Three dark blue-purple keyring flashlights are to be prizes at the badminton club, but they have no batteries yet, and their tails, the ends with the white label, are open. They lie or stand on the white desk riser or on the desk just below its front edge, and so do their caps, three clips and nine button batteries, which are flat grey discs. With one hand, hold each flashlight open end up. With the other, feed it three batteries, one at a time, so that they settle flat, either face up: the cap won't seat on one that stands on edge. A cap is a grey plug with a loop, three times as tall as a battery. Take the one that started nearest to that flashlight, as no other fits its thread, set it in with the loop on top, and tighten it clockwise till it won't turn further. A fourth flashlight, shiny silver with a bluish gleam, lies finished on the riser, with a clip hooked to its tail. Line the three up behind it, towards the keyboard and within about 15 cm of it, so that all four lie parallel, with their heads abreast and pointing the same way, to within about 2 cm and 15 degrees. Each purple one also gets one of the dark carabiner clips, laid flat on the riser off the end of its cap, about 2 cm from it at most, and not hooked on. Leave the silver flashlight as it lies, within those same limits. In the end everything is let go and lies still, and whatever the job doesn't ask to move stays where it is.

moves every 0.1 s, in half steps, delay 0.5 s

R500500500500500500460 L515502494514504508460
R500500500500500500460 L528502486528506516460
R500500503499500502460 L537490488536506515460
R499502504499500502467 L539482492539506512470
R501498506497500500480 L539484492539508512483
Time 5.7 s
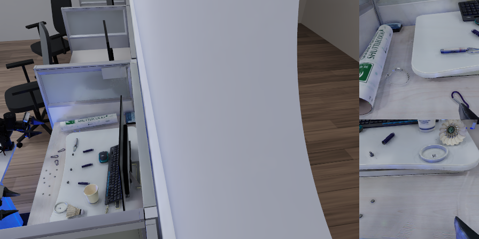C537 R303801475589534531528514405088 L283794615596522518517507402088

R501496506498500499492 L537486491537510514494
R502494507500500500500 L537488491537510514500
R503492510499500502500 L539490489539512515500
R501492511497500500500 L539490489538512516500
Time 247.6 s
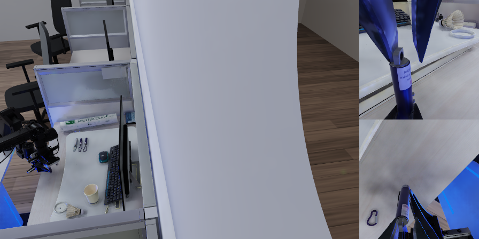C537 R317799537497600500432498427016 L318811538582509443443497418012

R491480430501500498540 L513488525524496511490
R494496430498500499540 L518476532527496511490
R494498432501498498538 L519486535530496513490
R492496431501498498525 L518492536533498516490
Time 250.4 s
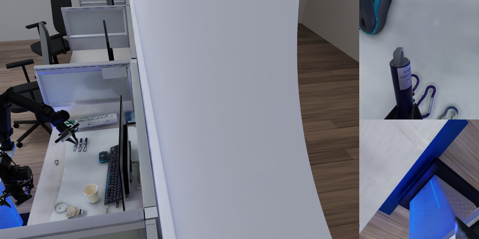C537 R308794471498600500432499427086 L347799585557581482424542451012

L508512546521508521490
L502524550522508524490
L512524547522512527490
L506524542519510525490
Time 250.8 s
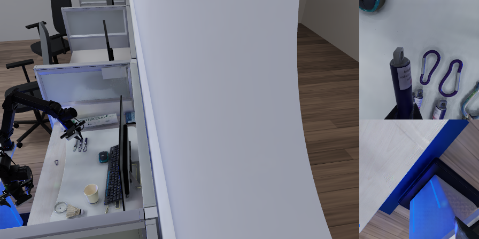C537 R308794471498600501432499427086 L352800592547588490417540462011

L492532540519508525490
L495530529516508522490
L496530525514508521490
L490526520509506517490
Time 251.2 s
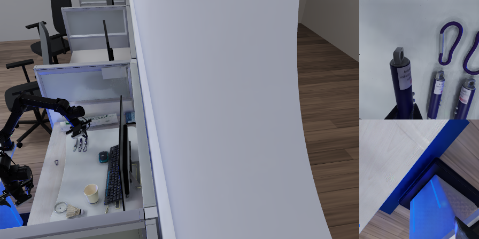C537 R308794471498600501432499427086 L359801601537593500410535473011

L485522513506502512490
L488520509503500510490
L490520507503500510490
L489518504501500508490
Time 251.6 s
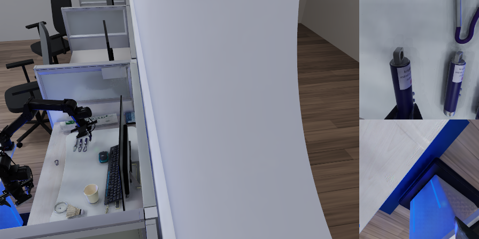C537 R308794472498600501432499426086 L361806606527596507406528481012

L486520505502500507490
L489520504502500507490
L494510505
L495504506
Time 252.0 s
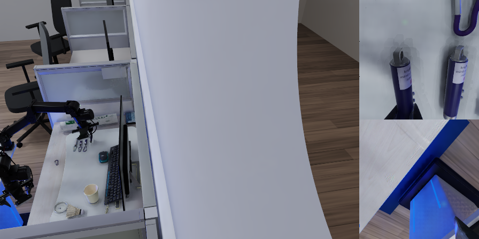C537 R308794472498600501432499426086 L360809608524597508405525482012

L492506504
L491506506
L491502506
L491500506
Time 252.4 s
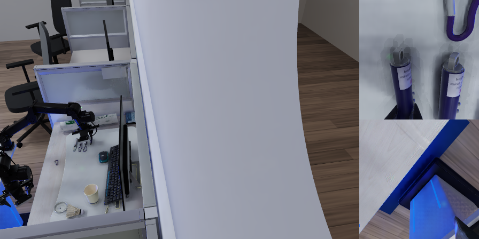C537 R308794472498600501432499426086 L360812608522597508404523483012

L491500506
L491500506
L492500504
L493500502
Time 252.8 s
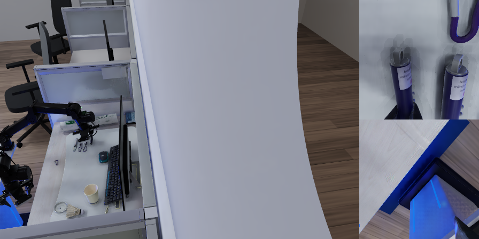C537 R308794472498600501432499426086 L360813608522597508404523483012

hold
hold
hold
L500502500500500500514
L500502500500500500512
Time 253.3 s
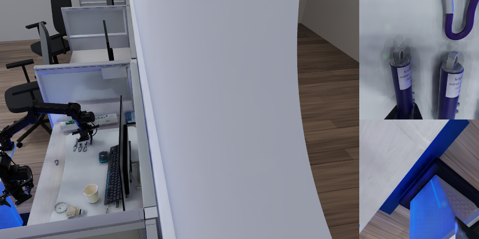C537 R308794472498600501432499426086 L359813608520598509404521483012

L500502500500500500508
hold
hold
hold
L497482498
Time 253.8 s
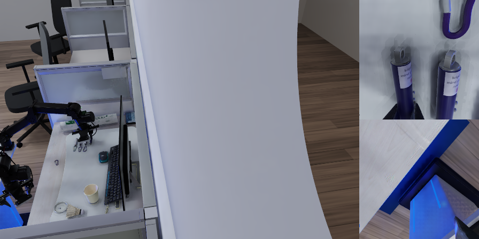C537 R308794472498600501432499426087 L359813608520598509404521483022

L494464495
L474458485500502503500
L456466472500506507500
L443480456498510509500
L439490451497512508500
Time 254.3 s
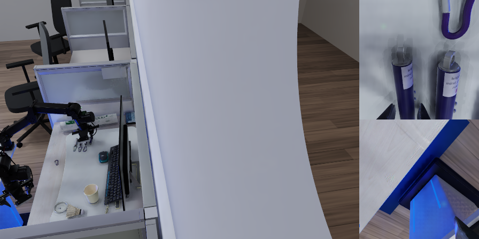C537 R308794472498600501432499426087 L359813608520598509404521483022

L445496453498510506500
L447498454496508505500
L444498452496510505500
L444498452496508505500
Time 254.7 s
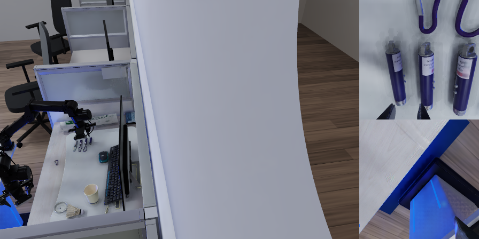C537 R308794472498600501432499426087 L351806604517598509403518486022

L445498450495508506500
L442500451495508506500
L441500452495508506500
L441500452495508506500
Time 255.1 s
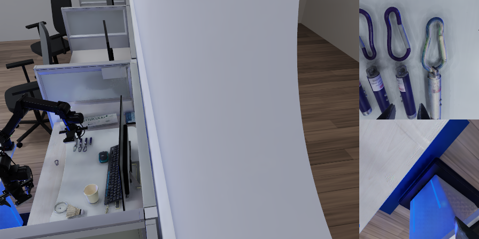C537 R308794472498600501432499426087 L340806596512599507401513493022

L439502451495508506500
L441504452496508509500
L446518456496508509500
L452532463497508508500
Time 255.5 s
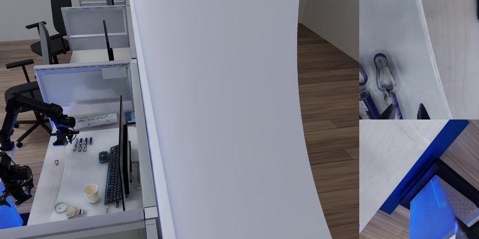C537 R308794472498600501432499426087 L328806587508600505400508499022

L460534470495506506500
L479520479495504504500
L487518485
L490522487498502503500
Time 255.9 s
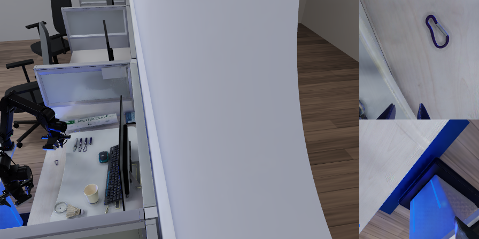C537 R308794472498600501432499426087 L317808579504600503400504506022

L488522486498504503500
L490520487
L490518490496502505500
L492516491
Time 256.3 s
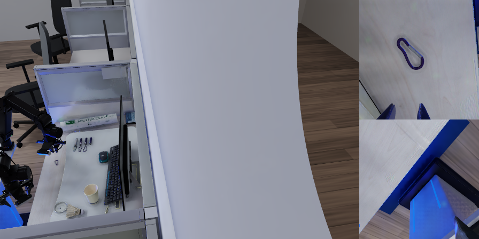C537 R308794472498600501432499426087 L312813576501600502400501509022

L490518493496502505500
L490520493
L492520491499504504500
L493514492
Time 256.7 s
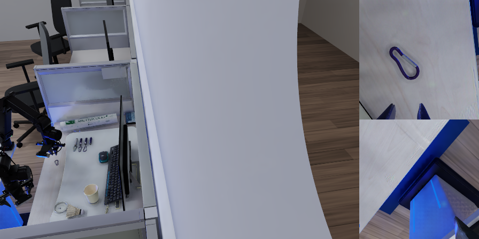C537 R308794472498600501432499426087 L310816574501600501401501510022

L492508494
L495506496
L495506496
L495504496
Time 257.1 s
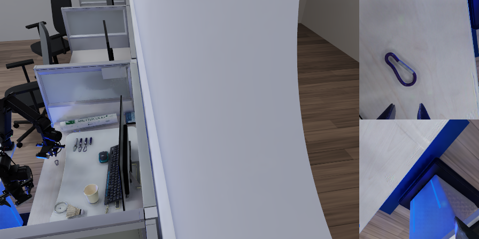C537 R308794472498600501432499426087 L310819574500600501401500511022

L495504496
L495504496
L496502499
hold
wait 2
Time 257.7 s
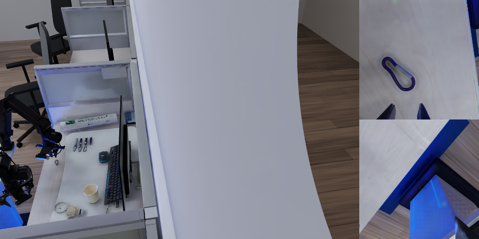C537 R308794472498600501432499426087 L309819573500600501401500512022

hold
L500514500500506500489
L500526500500510500489
L500526500500510500494
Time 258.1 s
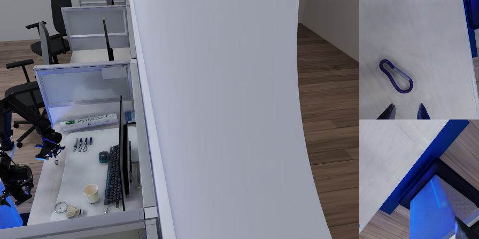C537 R308794472498600501432499426087 L309820573499600500401499512022

L503520500498506499500
L506518499
L504518501
L503516500
L503514500
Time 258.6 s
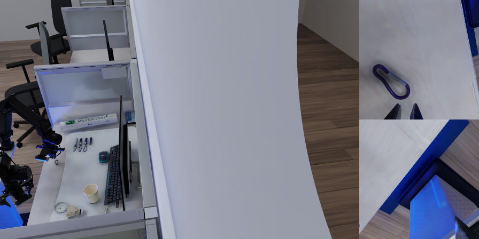C537 R308794472498600501432499426087 L308823573498600501401498517012

L503516500
L502512501
L502506501
hold
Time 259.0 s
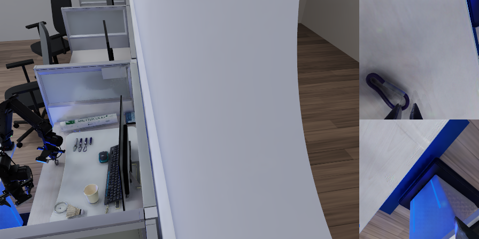C537 R308794472498600501432499426087 L308826573498600500402498518012

hold
hold
hold
hold
